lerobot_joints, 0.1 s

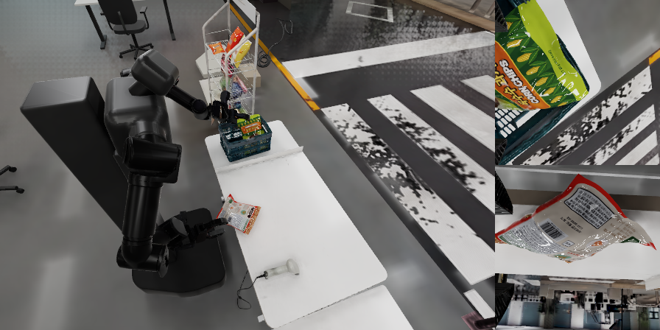R joints 24 -39 61 -94 41 44 -52, 176 -210 76, 95 10 -31, 31 5 95, 67. L joints -9 63 -46 -113 108 -30 46, 480 366 208, 72 19 -67, 62 -61 49, 95. Camera 103 -732 1139, 22 61 -76, 94 -34 0
{"right_j1.pos": 24.3, "right_j2.pos": -39.4, "right_j3.pos": 60.6, "right_j4.pos": -93.6, "right_j5.pos": 41.1, "right_j6.pos": 44.3, "right_j7.pos": -51.9, "right_grip.pos": 71, "left_j1.pos": -9.1, "left_j2.pos": 63.4, "left_j3.pos": -45.9, "left_j4.pos": -113.0, "left_j5.pos": 108.4, "left_j6.pos": -30.2, "left_j7.pos": 45.8, "left_grip.pos": 100}

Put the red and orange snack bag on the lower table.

{"right_j1.pos": 23.1, "right_j2.pos": -34.6, "right_j3.pos": 59.2, "right_j4.pos": -83.8, "right_j5.pos": 39.5, "right_j6.pos": 39.7, "right_j7.pos": -59.1, "right_grip.pos": 71, "left_j1.pos": -9.1, "left_j2.pos": 63.4, "left_j3.pos": -45.9, "left_j4.pos": -113.0, "left_j5.pos": 108.4, "left_j6.pos": -30.2, "left_j7.pos": 45.8, "left_grip.pos": 100}
